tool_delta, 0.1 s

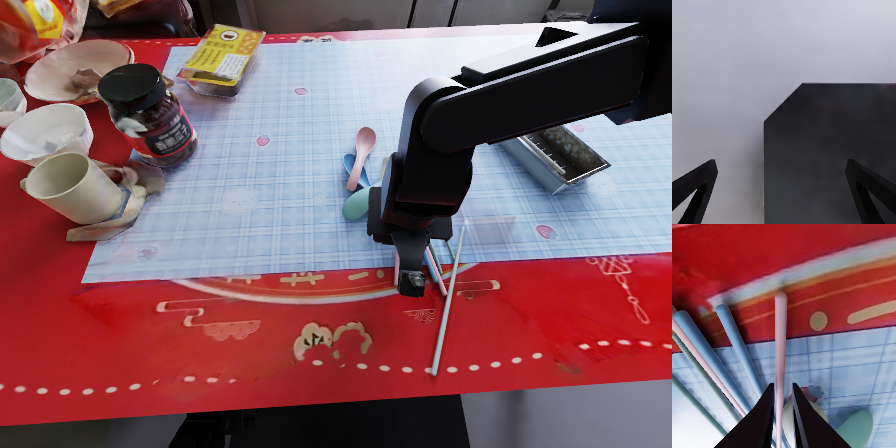R 90 403 208, 0 100 9, -100 -1 9, 13. L -247 805 -4, 0 94 35, 100 0 1, 99. Base. Camera 422, -1 86 50, 100 1 0

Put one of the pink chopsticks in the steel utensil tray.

R500500503500500500500 L500500500500500500500 B500500500
